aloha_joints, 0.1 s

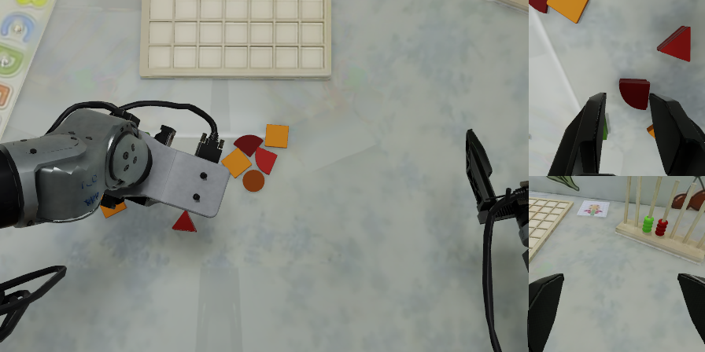R joints 5 -16 -24 -34 17 34 30, 275 -232 110, 93 19 -32, 20 -98 -1, 82. L joints -108 63 -118 -22 -40 34 -35, 229 122 41, -2 -13 -99, -96 29 -1, 31. Camera 151 5 686, 13 1 -99, 3 -100 0
[-1.879, 1.101, -2.052, -0.391, -0.699, 0.594, -0.612, 0.38, 0.091, -0.283, -0.422, -0.585, 0.301, 0.593, 0.520, 1.00]

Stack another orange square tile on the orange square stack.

[-1.876, 0.990, -1.952, -0.302, -0.835, 0.648, -0.596, 0.37, 0.091, -0.283, -0.422, -0.585, 0.301, 0.593, 0.520, 1.00]
